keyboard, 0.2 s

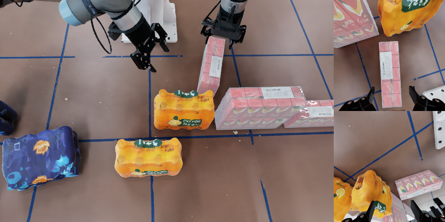R 8 592 464, 52 84 -15, 48 -14 86, 87. L 227 624 575, 0 100 0, -97 0 25, 88. Camera 791, 4 90 42, 100 -5 0

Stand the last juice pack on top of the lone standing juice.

L> a1 f23 s8 q1 x1
